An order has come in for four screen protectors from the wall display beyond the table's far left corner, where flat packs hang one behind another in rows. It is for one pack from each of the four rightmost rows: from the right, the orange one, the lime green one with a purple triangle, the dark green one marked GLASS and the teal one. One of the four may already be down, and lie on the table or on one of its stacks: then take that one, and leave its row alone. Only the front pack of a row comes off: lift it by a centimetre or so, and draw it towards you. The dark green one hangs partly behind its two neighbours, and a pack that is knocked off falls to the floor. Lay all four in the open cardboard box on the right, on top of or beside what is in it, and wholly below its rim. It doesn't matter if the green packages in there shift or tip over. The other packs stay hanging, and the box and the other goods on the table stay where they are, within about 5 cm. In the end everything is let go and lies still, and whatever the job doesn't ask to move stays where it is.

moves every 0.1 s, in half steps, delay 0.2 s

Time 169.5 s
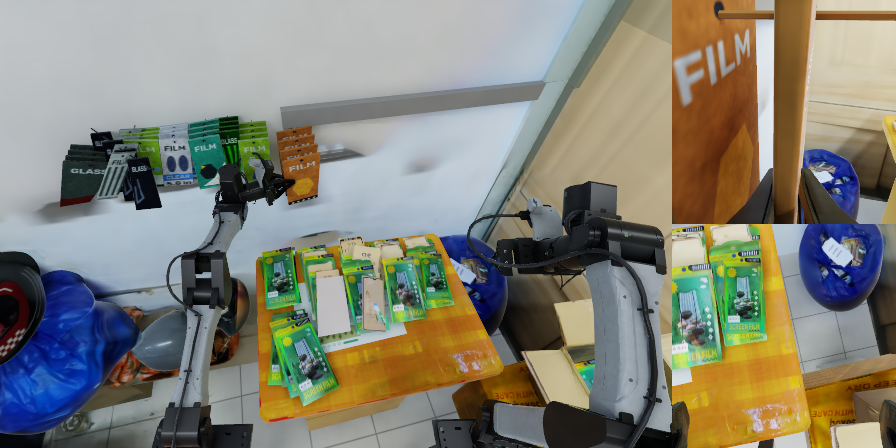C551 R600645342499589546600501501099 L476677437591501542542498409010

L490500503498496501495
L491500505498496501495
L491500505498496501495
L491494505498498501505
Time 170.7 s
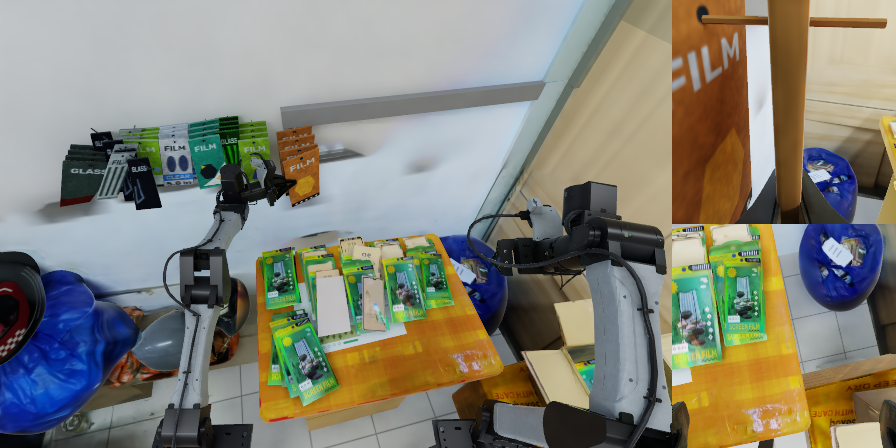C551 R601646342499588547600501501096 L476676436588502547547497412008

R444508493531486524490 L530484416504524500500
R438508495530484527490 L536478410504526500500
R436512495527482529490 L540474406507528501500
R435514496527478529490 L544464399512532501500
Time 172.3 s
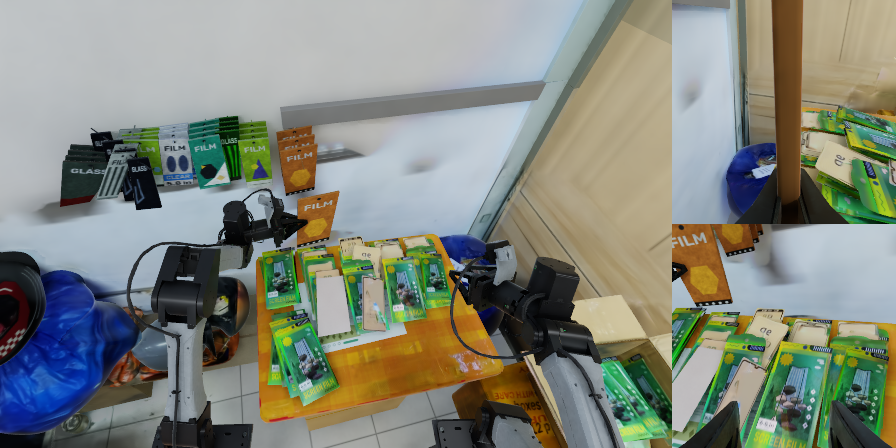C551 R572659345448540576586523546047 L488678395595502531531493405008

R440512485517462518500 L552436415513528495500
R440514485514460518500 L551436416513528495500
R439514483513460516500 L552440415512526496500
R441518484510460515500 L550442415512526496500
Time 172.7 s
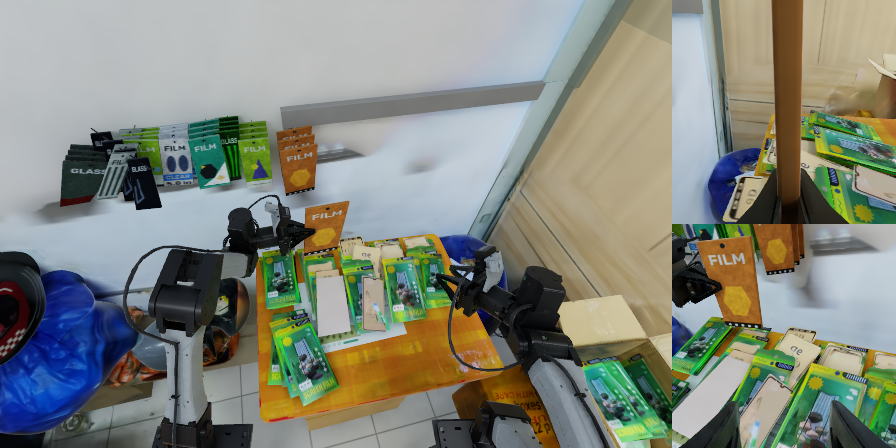C551 R564660345434526571575520562047 L494676385597500523523493403008

R443520483510460515500 L550442415514528497500
R445518482509460513500 L548442415513528495500
R447520481508458511500 L546444416513528495500
R447520481507458510500 L545446415512528496500
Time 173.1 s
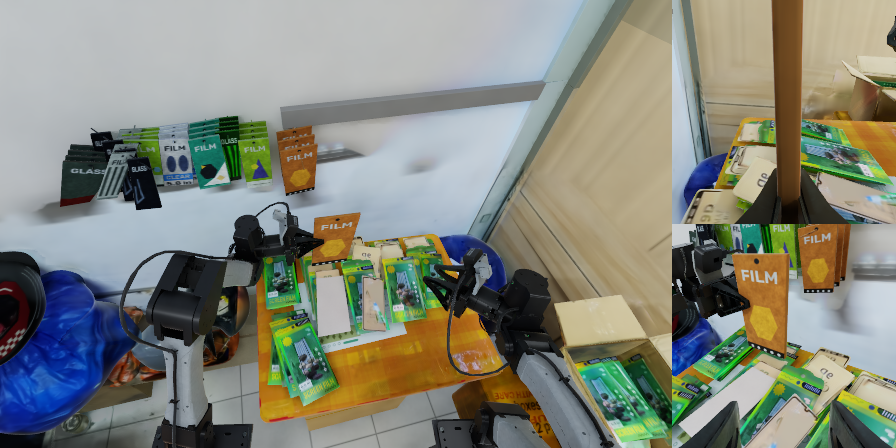C551 R557662345422515560562516577047 L500674375599500516516493401008

R448518480507458510500 L545448415512528496500
R448516480507458510500 L545446415513528495500
R451516481506458508500 L545448415513528495500
R465514480500468504500 L533452435512524496500
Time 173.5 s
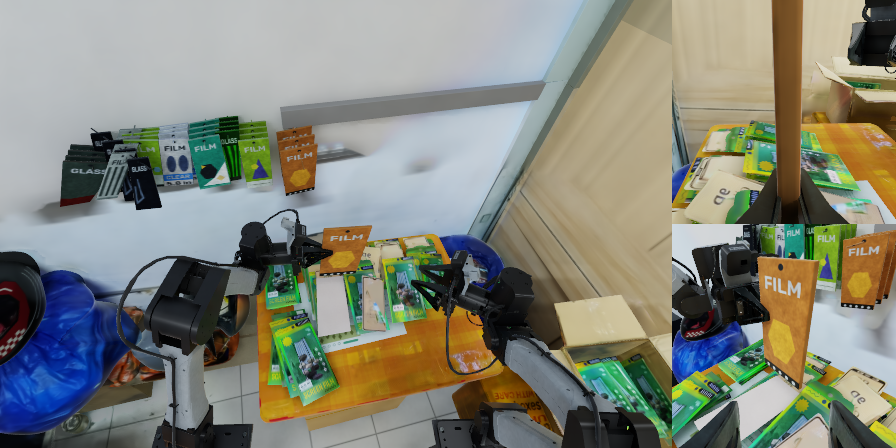C551 R550664345411507546547510588047 L506673365600499507507493401008

R469512480500470504500 L530452437513524495500
R469500485507472505500 L527454440512522493500
R468504487505472504500 L530456437511524494500
R476502488501478502500 L522458448509520495500
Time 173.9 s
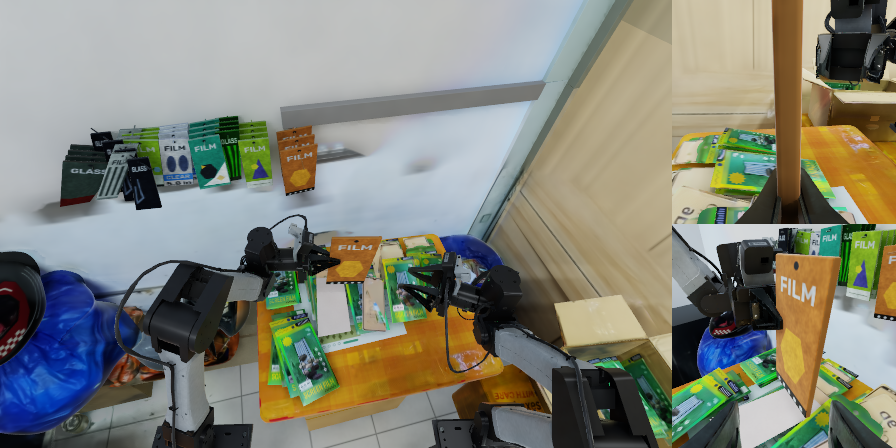C551 R545667344406504534534507594047 L510671358600498501501494400008

R480494492503480501500 L517456452512518496500
R482486496508482502500 L517456455512518496500
R481486499510482502500 L518456454512518496500
R482488496507482501500 L518460454512518496500
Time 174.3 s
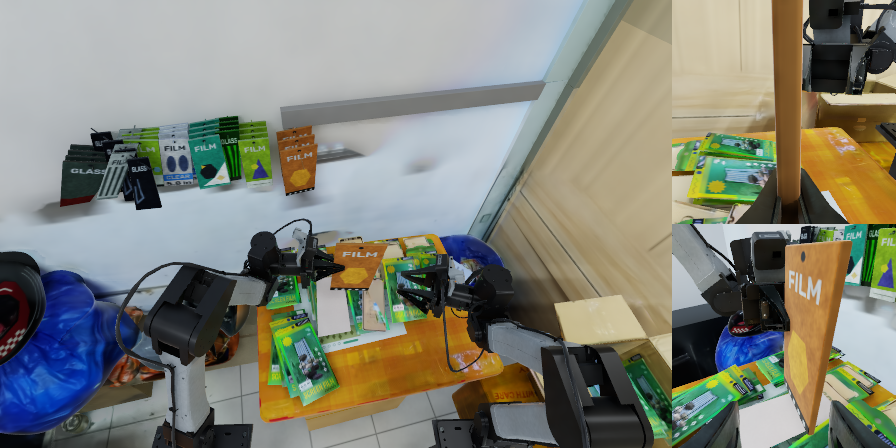C551 R542669343403503526526507596047 L513671354600498497497493400008

R483486498507484501500 L517462455512518496500
R483486498508484502500 L518462457512518496500
R484486500510484502500 L518460457512518496500
R486488499505488502500 L513460461512516496500
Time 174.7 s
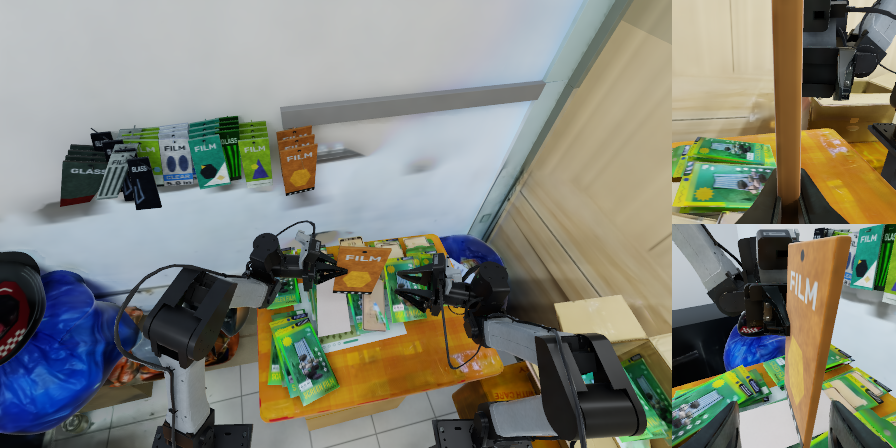C551 R540669342402502521521505598047 L514670351600498494494493400008

R490486498504490500500 L509460466512516496500
R492488498503492501500 L507462471511514494500
R493488499504494500500 L507464471511514494500
R493486499505494502500 L508466473510512497500
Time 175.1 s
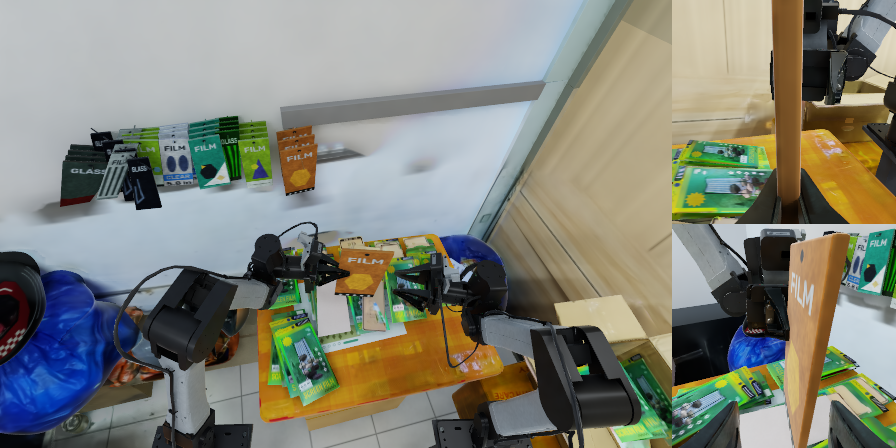C551 R540669342402502518518505598047 L515670350600498493493494400008

R496490500504494500500 L508470473508512498500
R498494501 L507470478510510497500
R498498501 L504476486510508497500
L502486495505504497500
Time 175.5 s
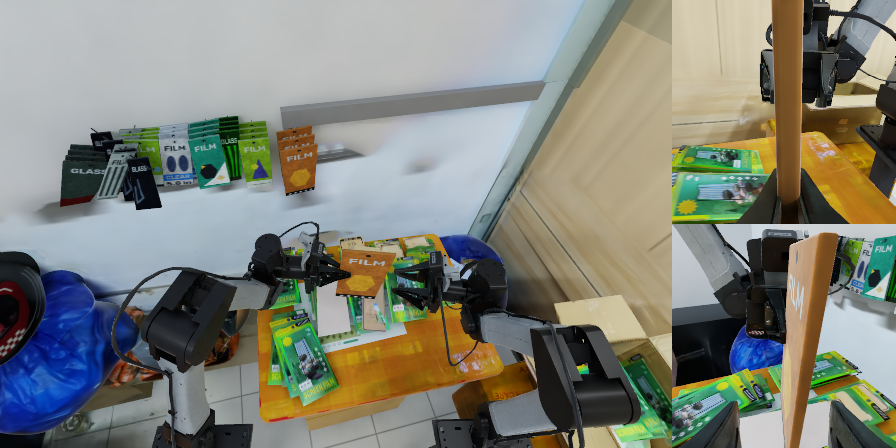C551 R539667342401501515515504599047 L516667347599497489489495401008

L502490499
L502494504
L502496504
L502496504
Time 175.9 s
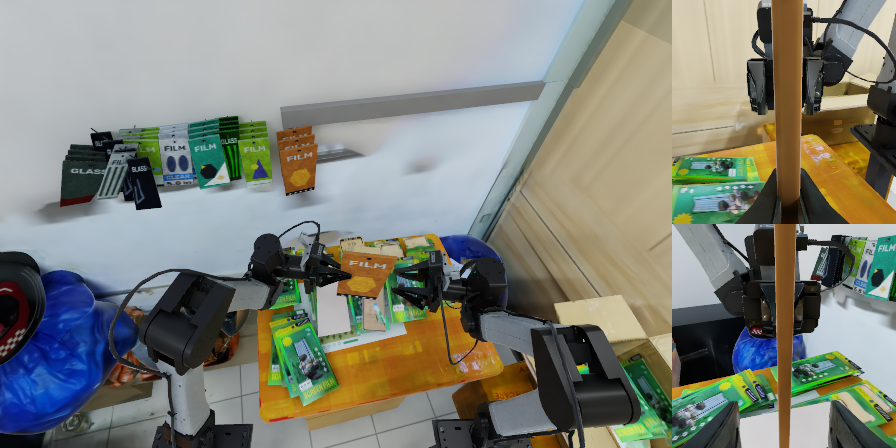C551 R539667342401501515515503599047 L516666346599497487487498401008

L502496504
L502496504
L502498504
hold
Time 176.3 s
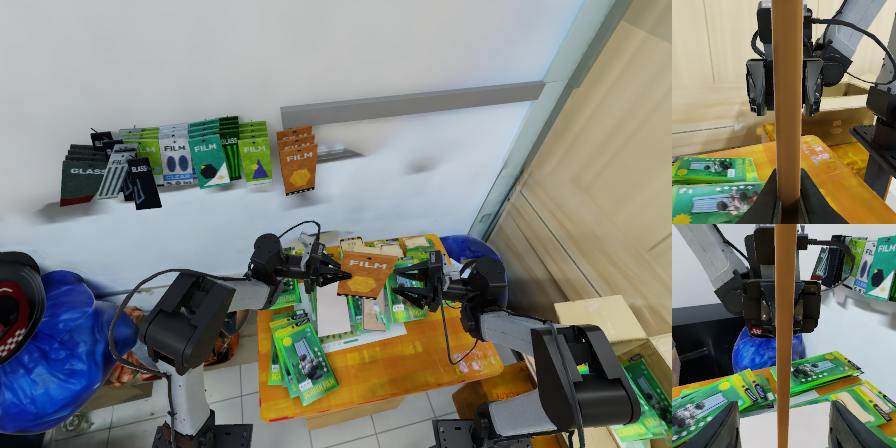C551 R539667342401501515515503599047 L516665346599496486486497401008

hold
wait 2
R486500503
R469502505
R454502511
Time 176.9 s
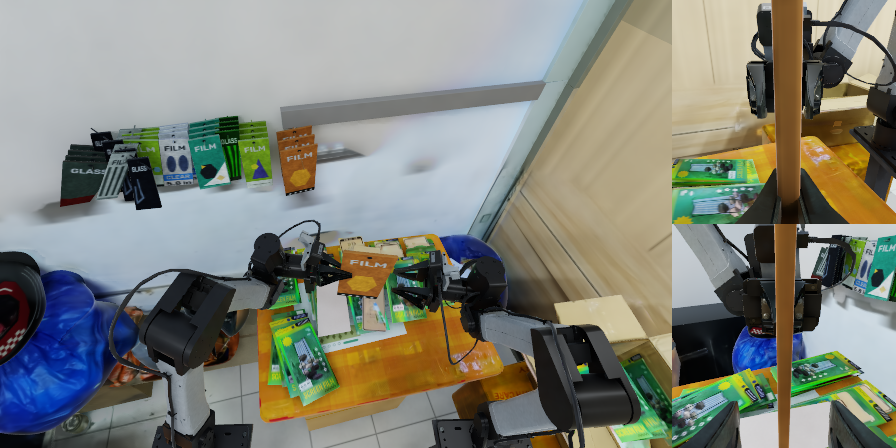C551 R538667342401501514514502599047 L516665346599496486486498401008

R449502518498508501500
R450500522499510503500
R454498525501512502500
R470500525496512502495
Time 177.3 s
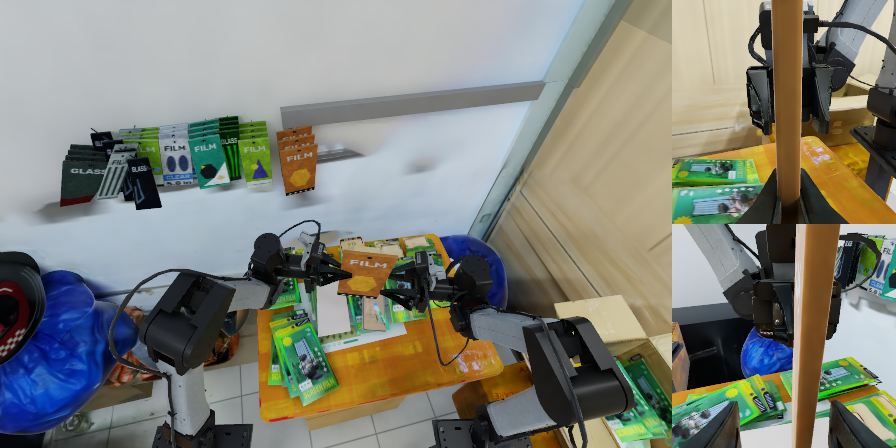C551 R529667341400501510510502599047 L516665346599496486486498401008

R481498524498512501495
R492500520497510499490
R499498514498508501490
R501498511498508501490
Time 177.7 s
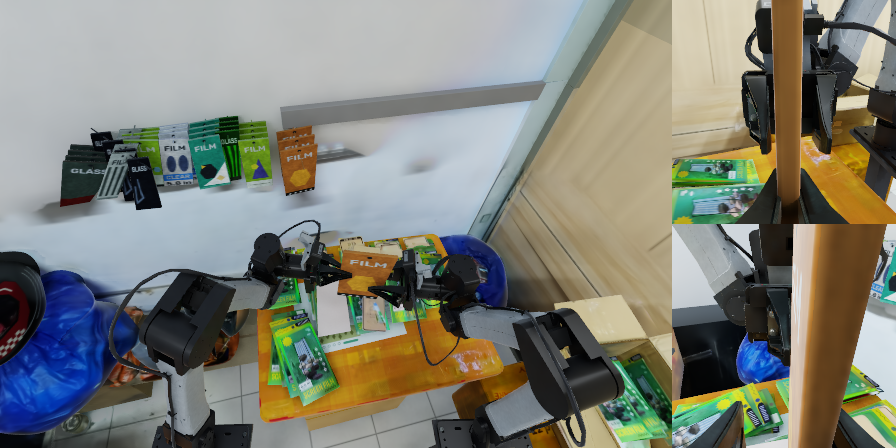C551 R524667343401501512512502599038 L516665346599496486486498401008

R503498510498506501490
R502500508498506501490
R502500508498506501490
R502500508498504501490
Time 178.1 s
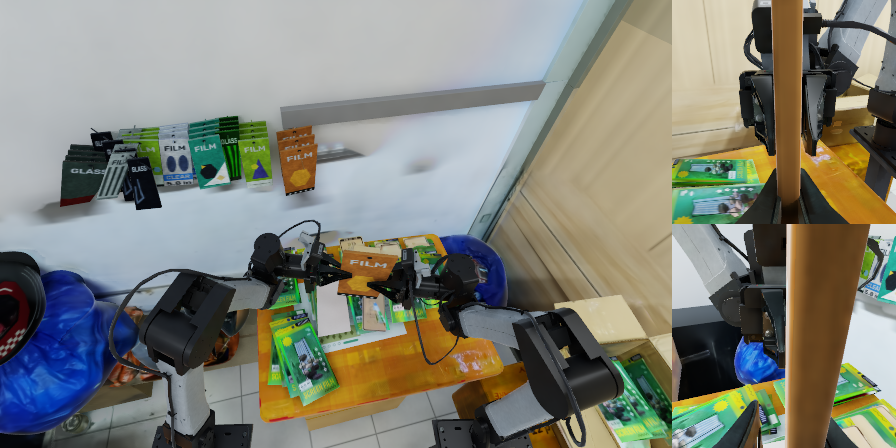C551 R524667344401501513513503599023 L516665346599496486486498401008

R502500504498504501491
R501500502500502500493
R501502502500500500495
R501502497500500500495
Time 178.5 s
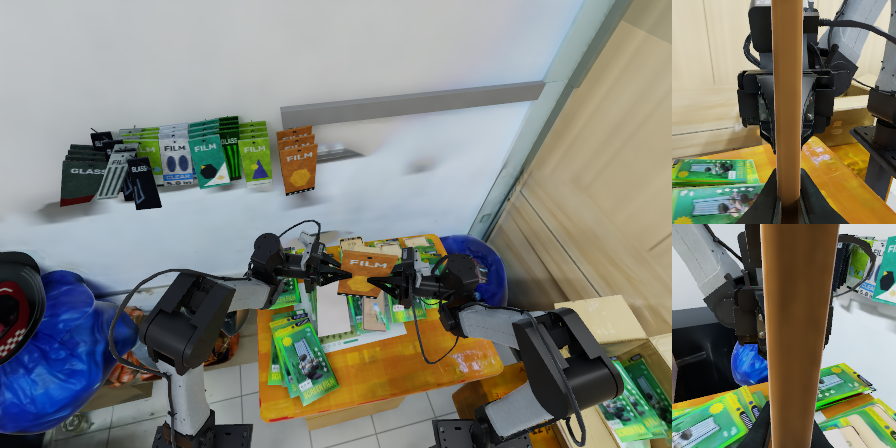C551 R524667345401501515515503599008 L516665346599496486486498401008

R501502497500500500495
R501502497500500500495
R501502497500500500505 L499502503500500500525
L499502503500500500525
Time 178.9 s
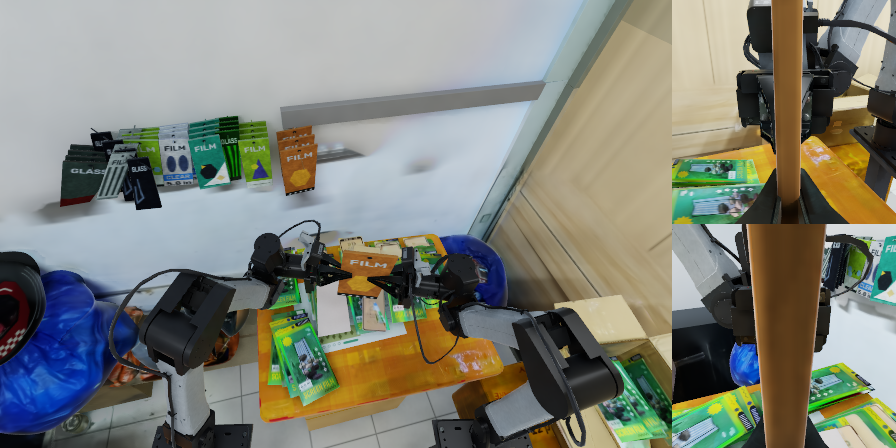C551 R524667345401501515515503599008 L516665346599496486486498401008

L498504501498500501514
L499506498
L499506498
L500506500
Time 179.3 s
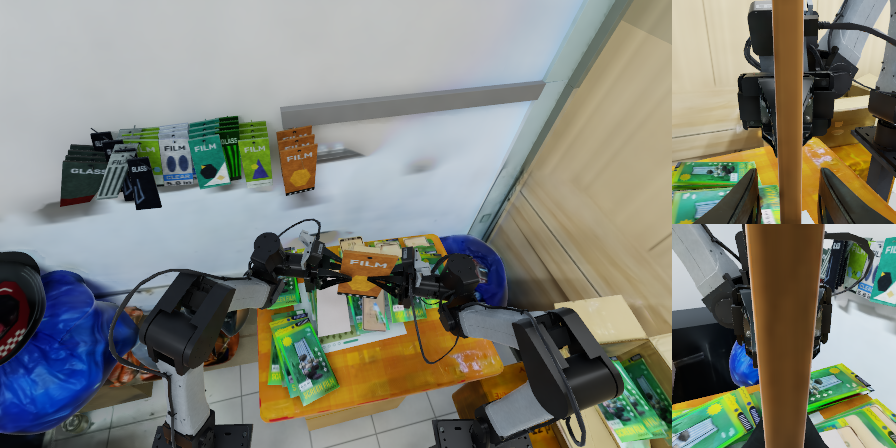C551 R524667345401501515515503599008 L516664346599496486486499401032

R512502498 L488506502
R523500497 L475508504
R550498491502504499500 L458508507
R575494487505512497500 L443510508497498499500
R587486481510514497500 L434516508494498501500
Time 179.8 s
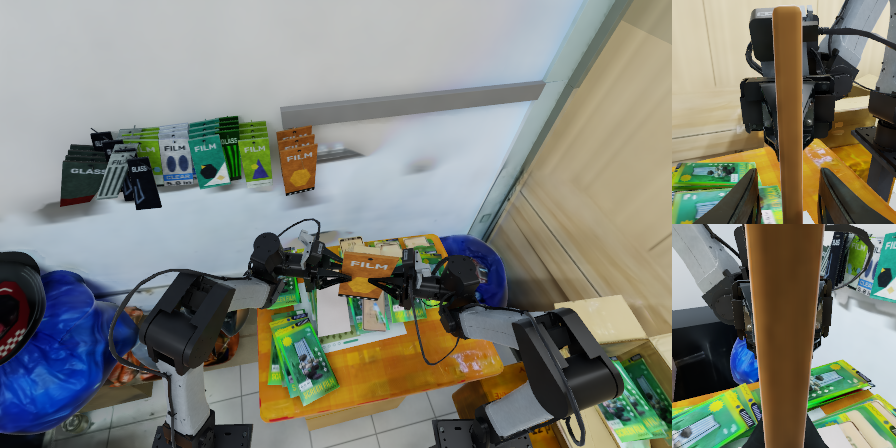C551 R527669345401502517517505598008 L515663347599495487487501401032

R561482479513508500500 L451524501487500505500
R553486481514512497500 L457526505484498504500
R556492481512520493500 L456520507488492502500
R568488484516530492500 L452522517487484500500
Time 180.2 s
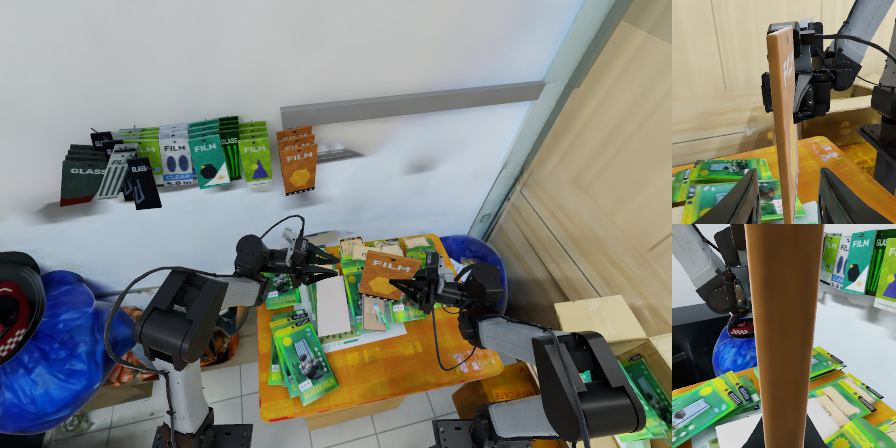C551 R539669343404502527527504596008 L507662349599494489489504401032

R571486489521536489500 L452518521487478498500
R571492494520540487500 L460510526491474496500
R573494497519544485500 L462506531490470494500
R574494499518544483500 L463500533494466492540
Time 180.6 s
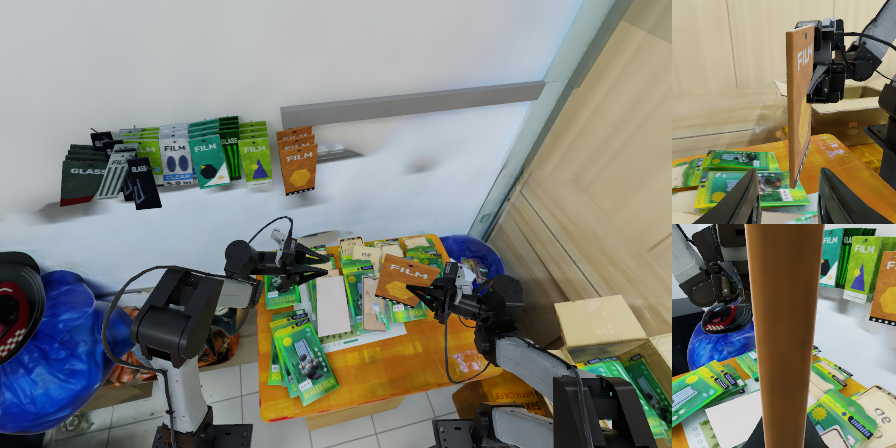C551 R550669340410505543543500590008 L501664352600493497497500400032

R577494500517546482500 L466494534497464490540
R577494500515546481500 L466488534500464491540
R576494498514544479500 L466482534500464491528
R576494498514544479500 L464480535502462492516
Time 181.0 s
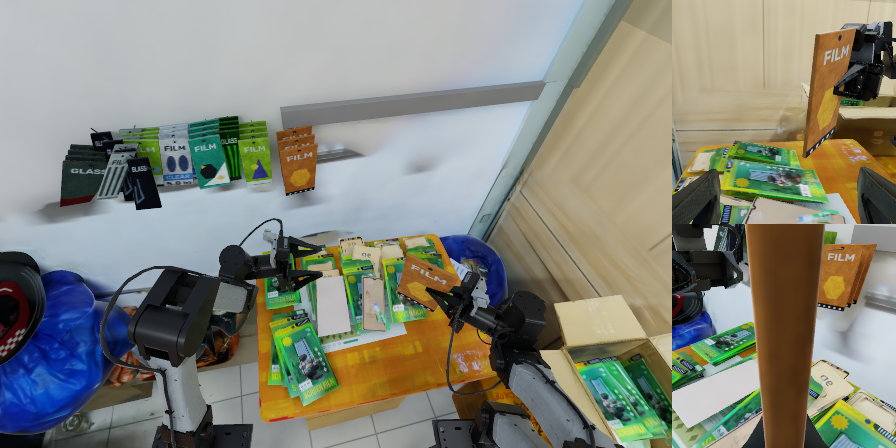C551 R561669340423509564563493577008 L498666356599490512512495401082

R578496497513544477500 L464476535504462491500
R577498495510544476500 L463478536505462493500
R579498494507544476500 L460480535503460494500
R578496493506542474500 L460480535504460495500
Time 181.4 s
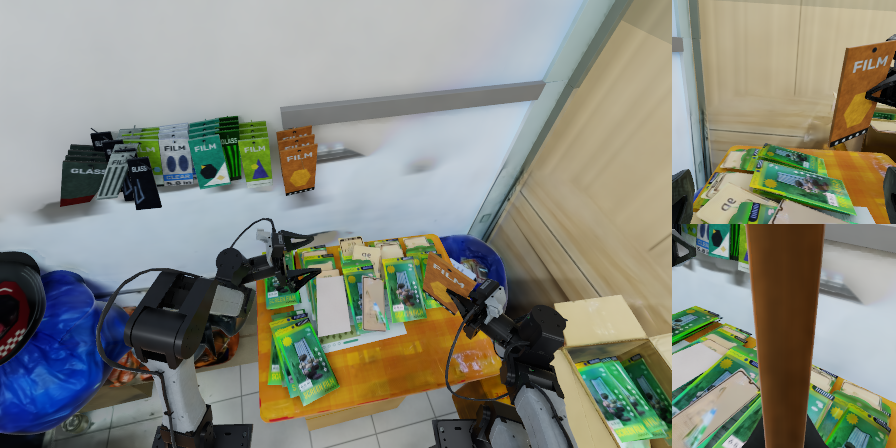C551 R574669339442513580579485559008 L495665362595486528527492404097

R578492493506542472500 L460478535506460494500
R578484490506540469500 L458480536507460496500
R578476488506540469500 L455482535505460497500
R577466486505538468500 L455480535504460498500
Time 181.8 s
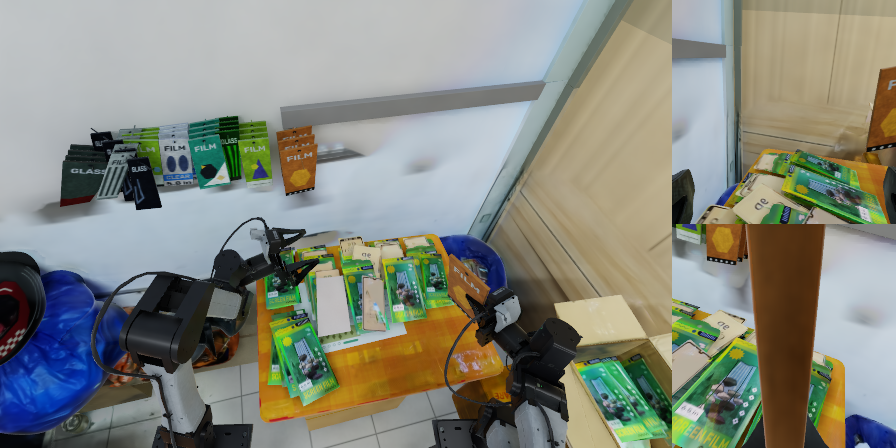C551 R586673337463522591589479541008 L491664367589484544543490410097

R576462485505538468500 L455480535506460499500
R576462482503538467500 L453480534506460499500
R576466480500536466500 L454482533504460500500
R576466477498536467500 L454482533503460501500
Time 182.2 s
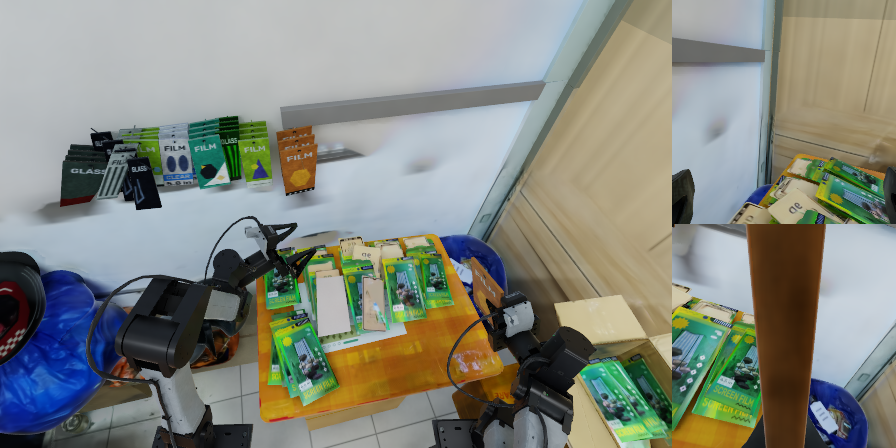C551 R598674334486528595593471522008 L487663373580484558557489419097

R574466474496534466500 L453480532504460503500
R572466473494532467500 L455478531504462503500
R571466471491532466500 L458476532505462504500
R570468469489530467500 L458474532506462503500
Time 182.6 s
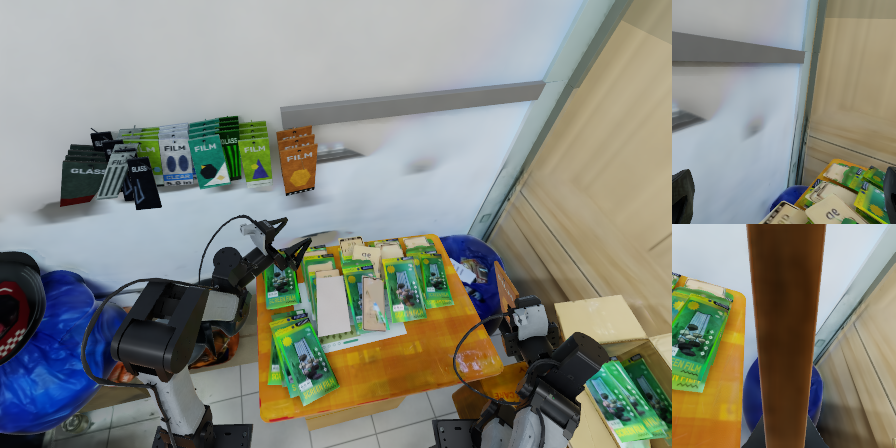C551 R610674331508534594592461506008 L482663379568486572571487430097

R572472466487530471500 L456468533507462505500
R572476466483530473500 L459464533507462505500
R570476465481528474500 L463456533509464504500
R569476463480526475500 L466452534510464506500
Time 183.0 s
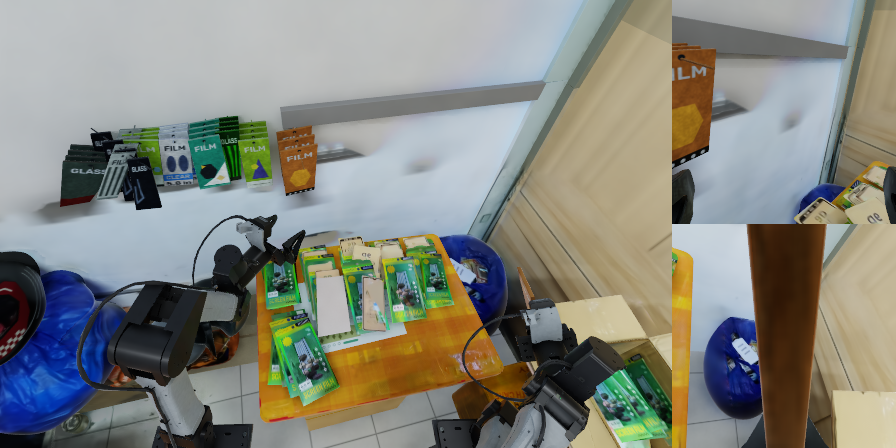C551 R621674325528540587587452494008 L476665384554491584582486445097

R570476461480526475500 L466454534510466506500
R567476460478524476500 L464454535508466507500
R566476458476524476500 L464456535508466507500
R565474456475524479500 L467458536506466508500
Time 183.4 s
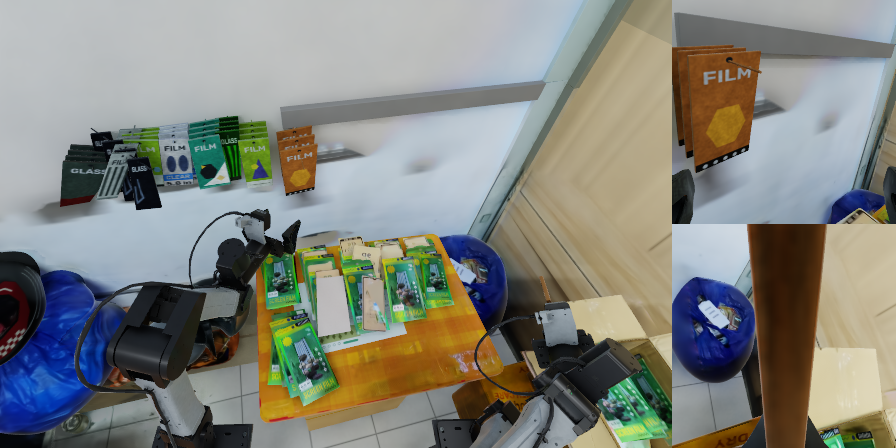C551 R632675319544547577582444488008 L471664391540494591591488459097

R564476454475522479500 L467460536506466508500
R565476452474522480500 L468464538505468509500
R562476451472520481500 L466472538503468510500
R568476445468520483500 L466480543501468511500
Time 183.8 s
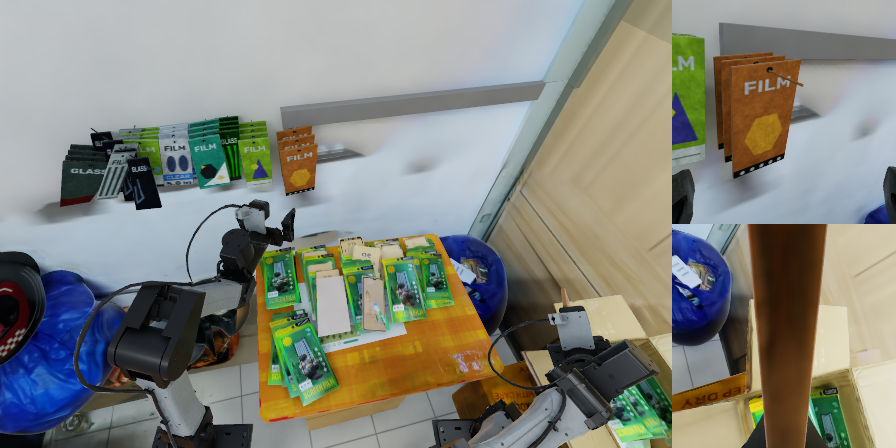C551 R642676313556554563577437486008 L467661397525495597596491474097

R572476439466520484500 L466488550499468512500
R559474450472516486500 L473498542497474511500
R559474450470514486500 L473498542497474511500
R566474445466514487500 L472494545497474511500
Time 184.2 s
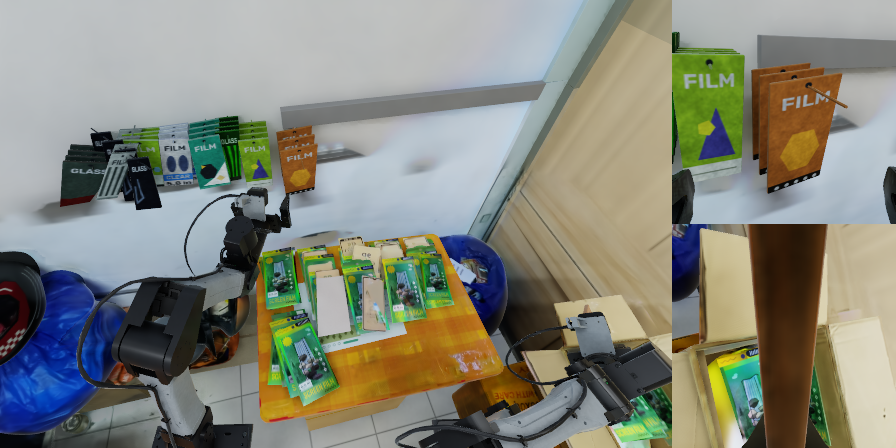C551 R652677304564561547573433488008 L462658404511496599599494489097

R559474450469514489500 L476494540498478508500
R556476452469512489500 L479496536498480508500
R556474452472510490500 L480498538498480508500
R562476451472510490500 L478498544498480508500
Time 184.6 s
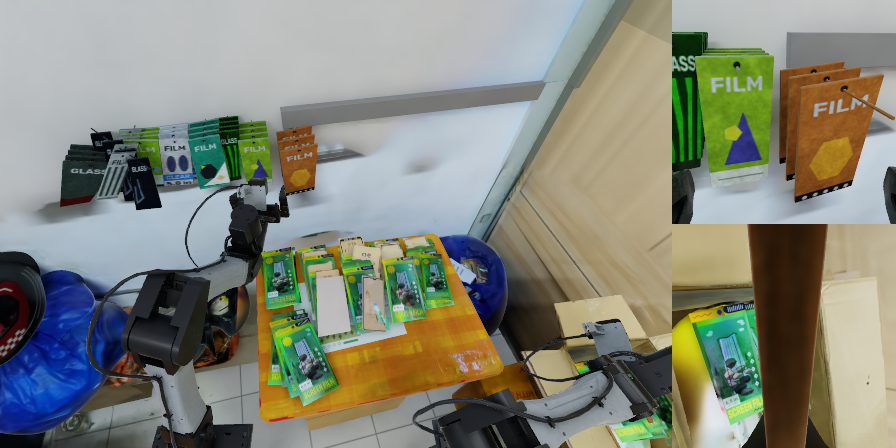C551 R660679297566568532573432494008 L459657410500499600600497500097

R565482452470510491500 L478500544498480508500
R565490456473508492500 L478500544498482508500
R563496457473506492500 L475500543498484508500
R560504463477504492500 L475500543498484508500
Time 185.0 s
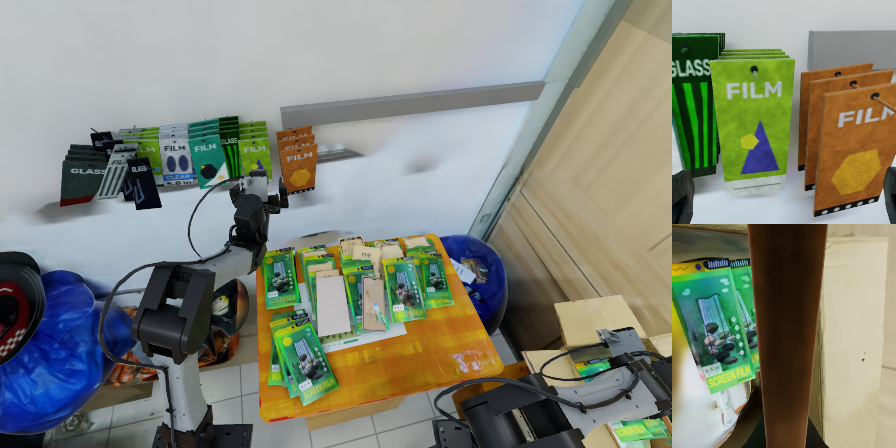C551 R668681290567572519573432500008 L456657417491500600600499509097

R558510469480504492500 L474500545498484508500
R552520474486502494500 L474500545498486508500
R546530480486502496500 L474502545497488506500
R537540485492500498500 L473502546498488505500
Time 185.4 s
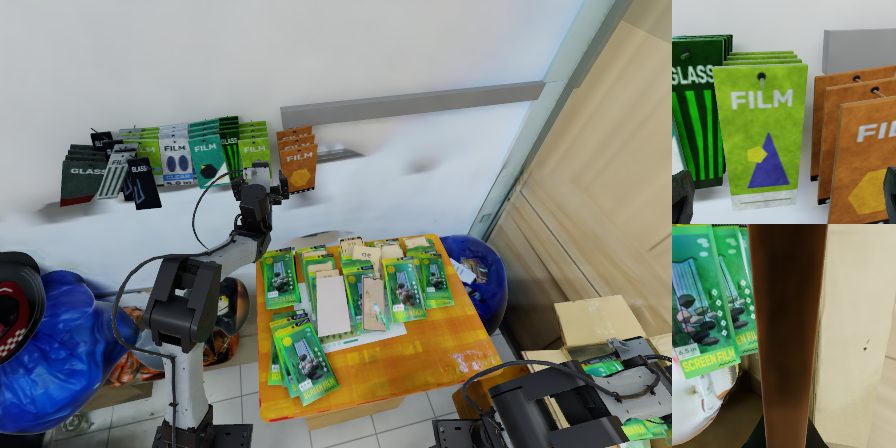C551 R677687286568572511572431505008 L455657424485501599599501515097

R530554488494500501500 L468502546498488505500
R514542488 L470504532498490505500
R510538490 L472504528498492505500
R514532492 L473502530500492504500
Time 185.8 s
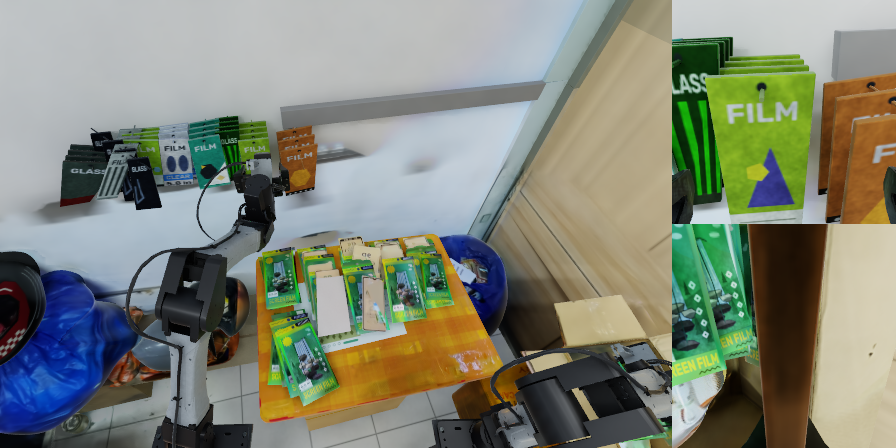C551 R683694286569572509572431507008 L454657431481502598598502519097

R516536492 L474502532500494504500
R509538491 L474508528497494504500
R509528491 L474510523497494504500
R509520491 L477506521497494504500
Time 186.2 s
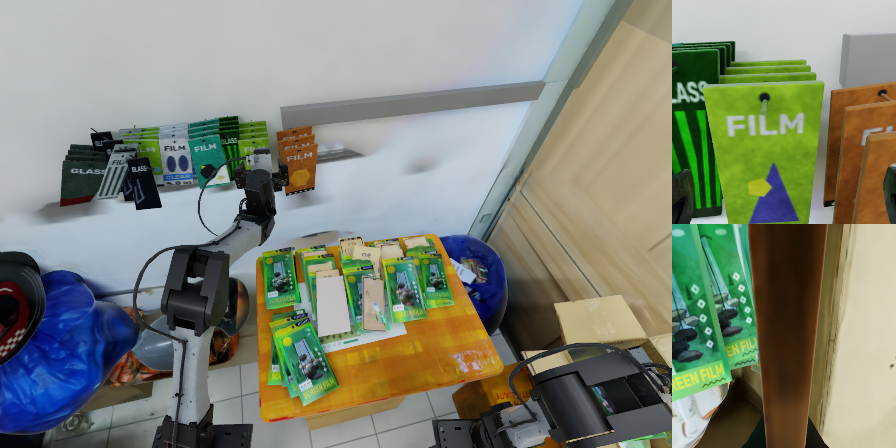C551 R685700286569572509571430507008 L453656435479501598598502521097

R507518492 L478506518497494504500
R507516492 L477506517499496503500
R507518492 L477506517
R507518492 L475508518497496504500
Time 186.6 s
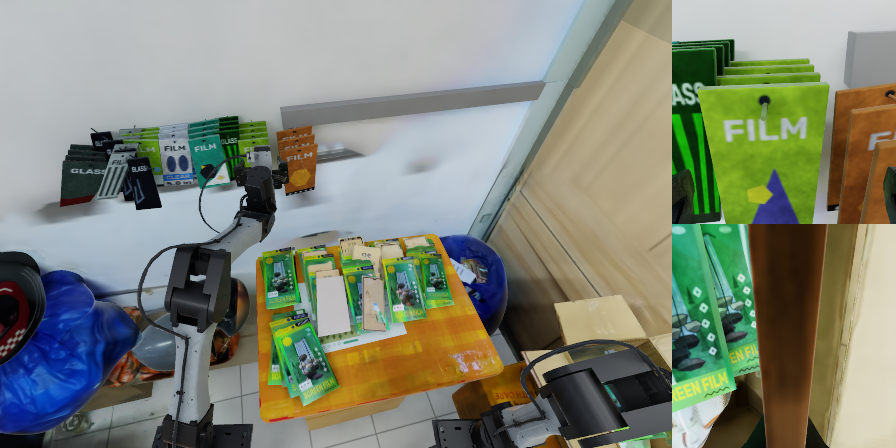C551 R687703286569572508571430507008 L453656437479501598598502521097

R504512491 L478506514497496504500
R502506490 L481506510
R502502490 L481506508
R502500490 L481508508
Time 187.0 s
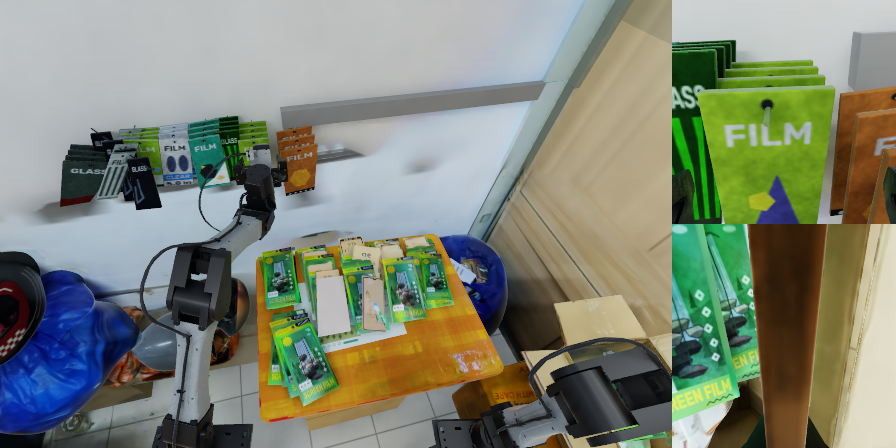C551 R687705286569572508572431507008 L452656438478501598598502522097

R502500490 L481510508
R501502493 L481510508
R501500497 L485508506
L490504503
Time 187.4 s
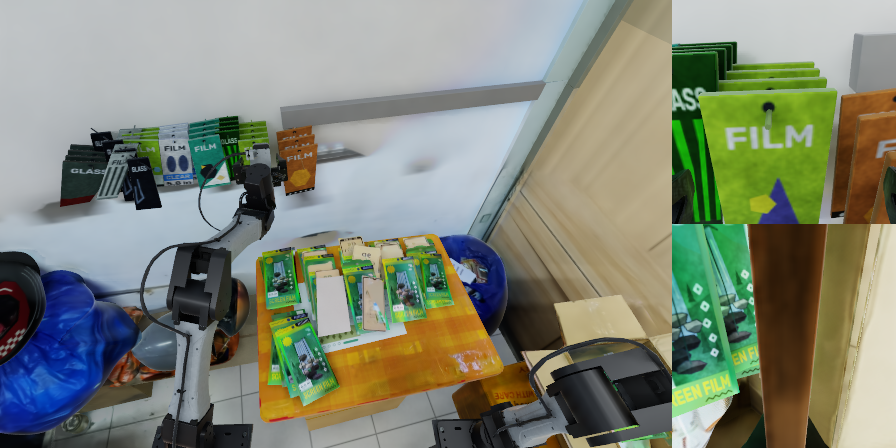C551 R688705285569572507572431507008 L451657439477501597597503523097

hold
hold
hold
hold
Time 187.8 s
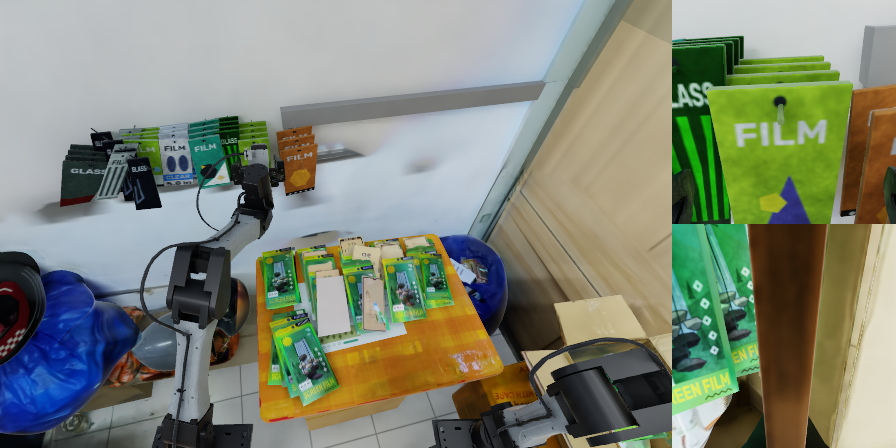C551 R688705285569572507572431507008 L450657439476502597597504523097

hold
R500506500 L498500505
R501512502 L496498509
R498514501 L494500510
R496518502 L493502513
R498518501 L493502513
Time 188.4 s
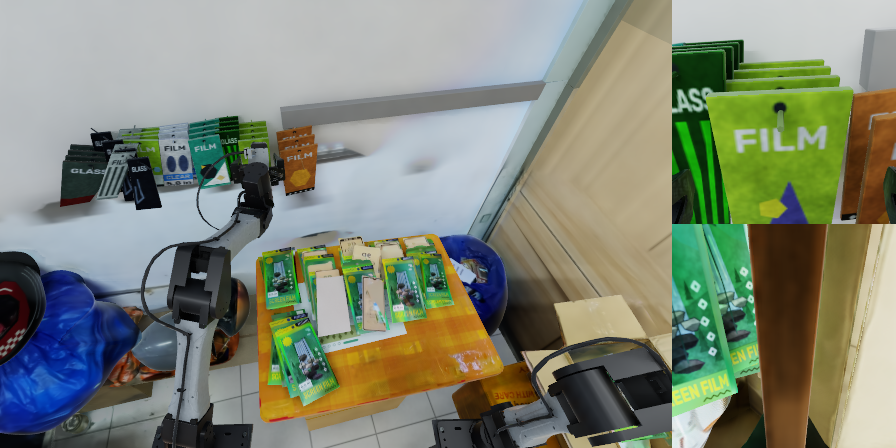C551 R688706285569572507571430507008 L449656440476502597597504524097

R498518501 L496504514
R496518502 L496502514
R496518502 L497502515
R498516501 L498502513
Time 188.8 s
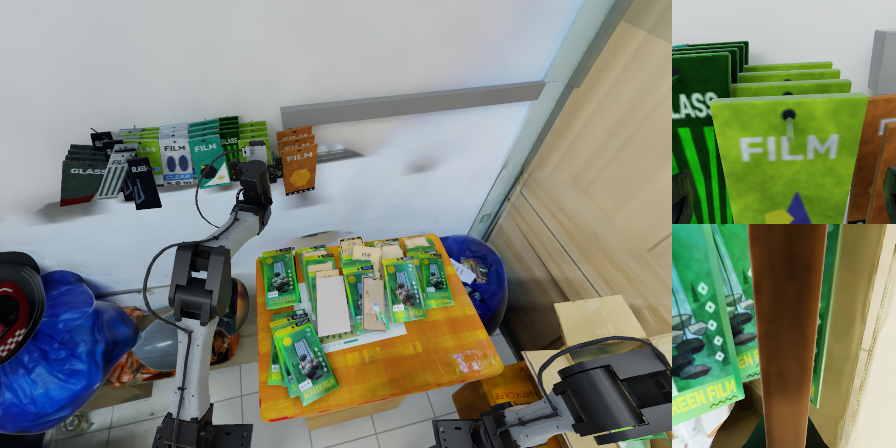C551 R688709285569572507571430507008 L448656442475502597597504525097

R496518502 L500504513
R496518502 L501504515
R496518502 L501504515
R496518502 L501504515
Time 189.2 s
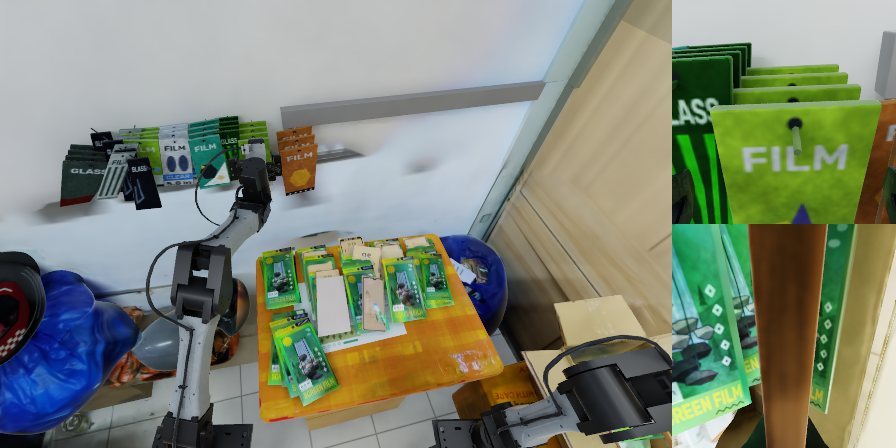C551 R688711285569572507571430507008 L447656445474502597597504526097

R498518501 L501504515
R498518501 L503502514
R496518502 L503504514
R496518502 L504504516
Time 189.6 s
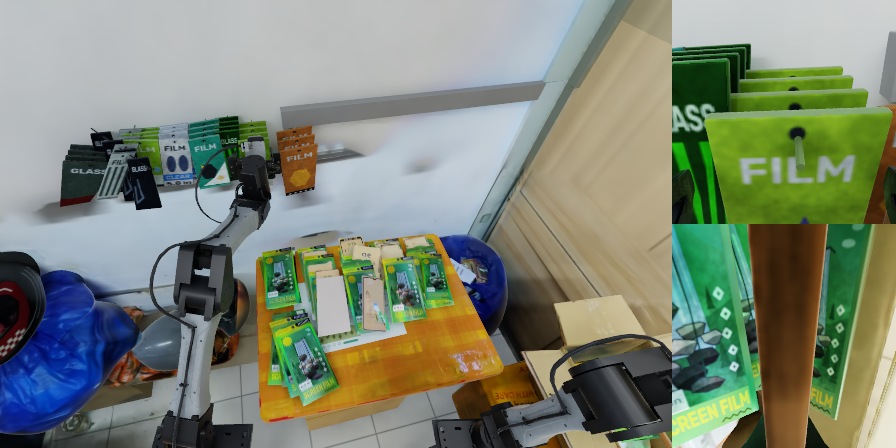C551 R688714285569572507571430507008 L446656447474502597597504526097

R496518502 L503504514
R496518502 L501504515
R496520502 L502504517
R496518502 L501504515
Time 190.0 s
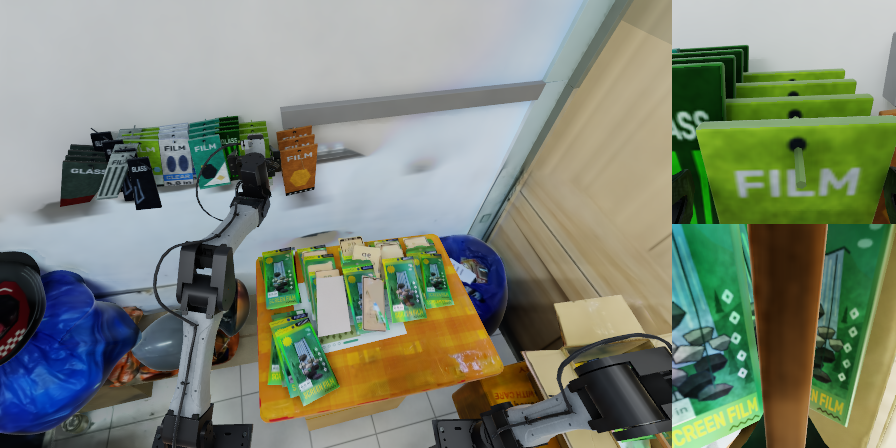C551 R688716285569572507571430507008 L445656449474502597597504526097

R496518502 L502506512
R494522501 L503506510
R494522501 L505504509
R491520500 L506504506
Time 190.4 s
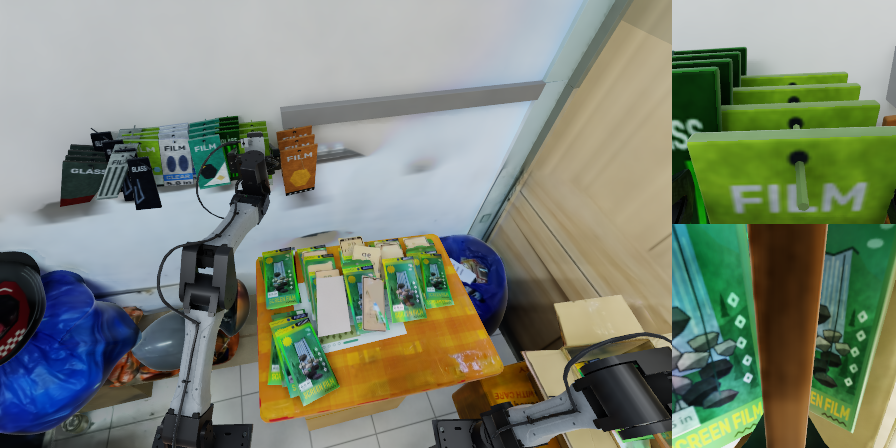C551 R689718285571571508570429507008 L445656451474502597597504526098

R500500500500500500500 L500500500500500500500
L500500500
hold
hold
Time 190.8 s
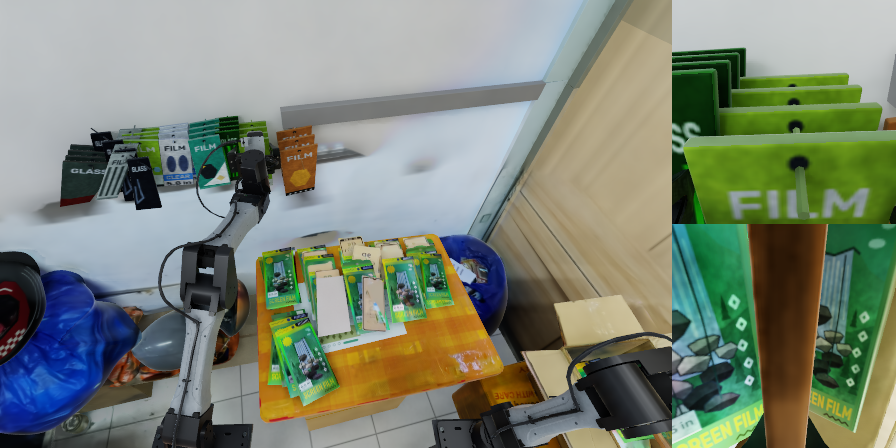C551 R689718285571570508570429507008 L445656451474502597597504526098

L503502501
L505506502500504500500
L506506503
L506508503
L506508503
L505506502
R500500500500500500527 L505502502500504500495
R500500500500500500527 L505500502500504500495
R500500500500500500514 L505500502500504500490
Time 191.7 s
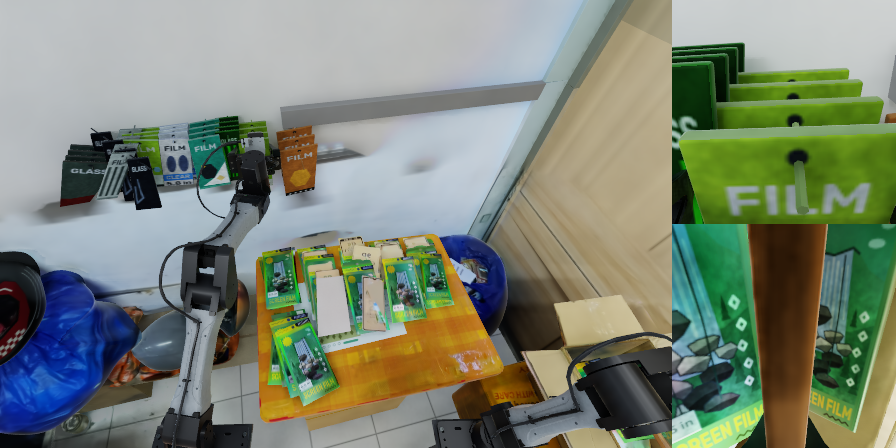C551 R689718285571570508570429507020 L445657452474502597597504526096

L503500501500502500490
L500500500500502500490
L500500500500500500490
L500500500500500500495
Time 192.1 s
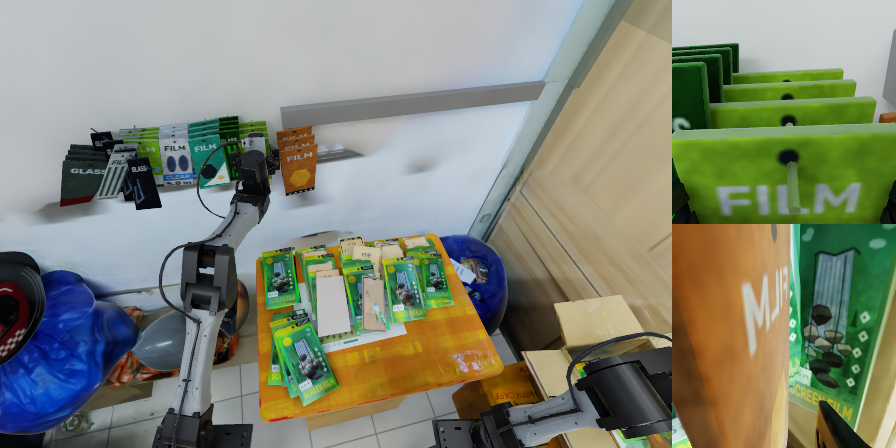C551 R689718285571570508570429507034 L446657452476502597597504524088

L500500500500500500495
R495494498 L500494500500500500495
R488488499 L500488500500500500505
R480472497 L501484497
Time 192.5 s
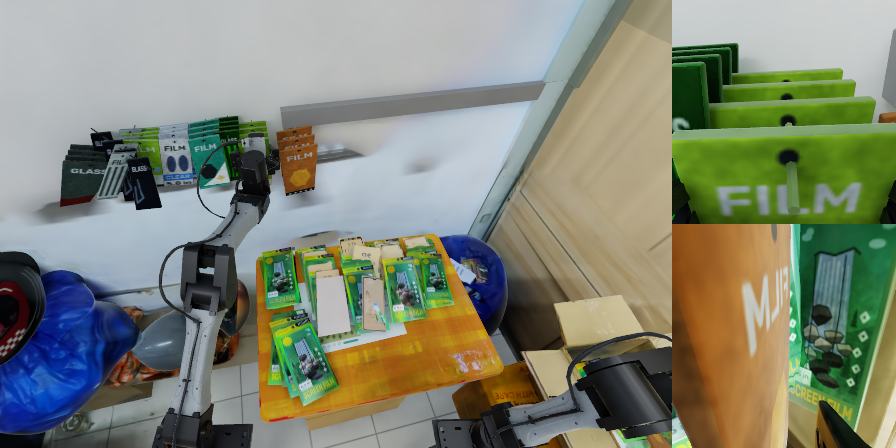C551 R689718285571570508570429507034 L446657452476502597597504524088

R477456499 L500478496
R477440499 L501476486
R477434499 L503474476
R477430499502500495512 L507476458
